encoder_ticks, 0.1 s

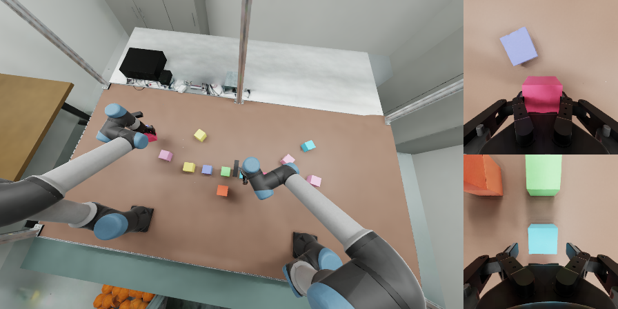R joints -145 -69 109 -129 -90 -57, 379 -104 91, 0 0 -100, 100 2 0, 85. L joints -188 -74 112 -128 -90 -33, 540 585 109, -1 0 -100, 42 -91 0, 50. Camera 250 -34 959, 27 4 -96, 15 -99 0
394,1265,3284,575,1024,1405,85,-97,1211,3320,593,1022,1668,50

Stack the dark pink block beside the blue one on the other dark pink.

393,1262,3284,575,1024,1404,85,-96,1208,3319,593,1022,1668,10
